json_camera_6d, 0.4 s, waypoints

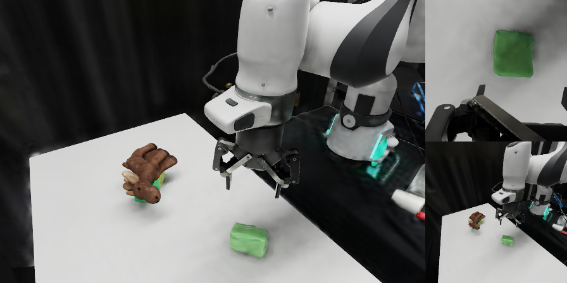R 77 95 496, 1 83 56, 97 13 -21, 85. Camera 537, -1 -83 -56
{"arm": {"position": [0.077, 0.095, 0.496], "rotation": [0.249, -0.541, 0.803, 0.968, 0.131, -0.212], "gripper": 0.085}}

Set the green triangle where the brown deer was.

{"arm": {"position": [0.078, 0.100, 0.499], "rotation": [0.249, -0.542, 0.802, 0.968, 0.129, -0.214], "gripper": 0.085}}
